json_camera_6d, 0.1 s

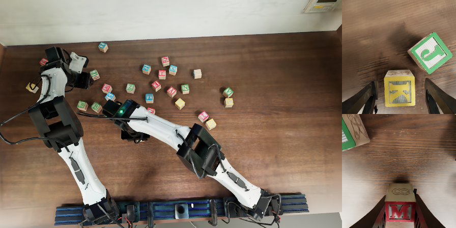R -123 87 909, 1 37 93, 100 -7 1, 29. L -378 -144 1010, 9 -2 100, 98 17 -9, 58. Camera 908, -1 -36 -93
{"right": {"position": [-0.123, 0.087, 0.909], "rotation": [-0.069, -0.926, 0.370, 0.998, -0.069, 0.012], "gripper": 0.029}, "left": {"position": [-0.378, -0.144, 1.010], "rotation": [0.162, -0.986, -0.039, 0.982, 0.165, -0.090], "gripper": 0.058}}

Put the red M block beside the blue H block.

{"right": {"position": [-0.121, 0.089, 0.910], "rotation": [-0.074, -0.926, 0.369, 0.997, -0.077, 0.005], "gripper": 0.014}, "left": {"position": [-0.380, -0.146, 1.008], "rotation": [0.165, -0.985, -0.042, 0.983, 0.167, -0.078], "gripper": 0.059}}
